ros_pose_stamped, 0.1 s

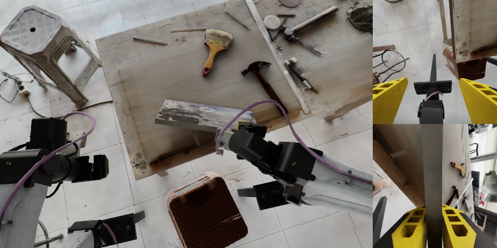R 210 -176 142, 67 4 -74, 72 -27 63, 17. L 185 288 165, 7 0 -100, -9 -100 0, 94. Camera 62 22 817, 28 -6 -96, -21 -98 0
right_pose: {position: {x: 0.2101, y: -0.1760, z: 0.1419}, orientation: {x: 0.741, y: 0.569, z: 0.295, w: 0.202}}
right_gripper: {position: 0.0169}
left_pose: {position: {x: 0.1847, y: 0.2875, z: 0.1653}, orientation: {x: -0.998, y: 0.043, z: -0.035, w: 0.000}}
left_gripper: {position: 0.0944}

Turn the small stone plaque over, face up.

right_pose: {position: {x: 0.2014, y: -0.1723, z: 0.1350}, orientation: {x: 0.721, y: 0.497, z: 0.382, w: 0.295}}
right_gripper: {position: 0.0020}
left_pose: {position: {x: 0.1846, y: 0.2876, z: 0.1653}, orientation: {x: -0.998, y: 0.043, z: -0.035, w: 0.001}}
